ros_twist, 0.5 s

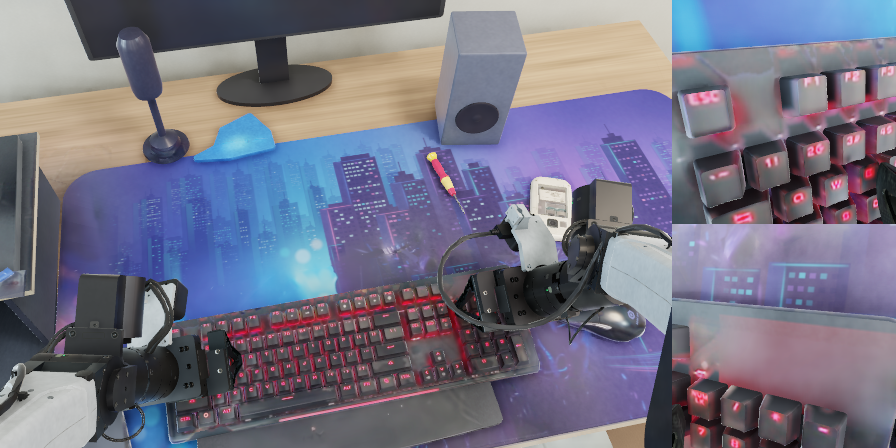R 311 -264 37, 37 36 -86, 14 -93 -34, 98. L 299 114 32, 36 -37 -86, -14 -93 34, 98. Camera -15 4 751, 56 -11 -82, -19 -98 0

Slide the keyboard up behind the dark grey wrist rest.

right_twist: {linear: {x: 0.001, y: 0.001, z: 0.000}, angular: {x: 0.01, y: 0.01, z: 0.00}}
right_gripper: {position: 0.098}
left_twist: {linear: {x: 0.000, y: -0.001, z: 0.001}, angular: {x: -0.01, y: 0.01, z: -0.01}}
left_gripper: {position: 0.098}
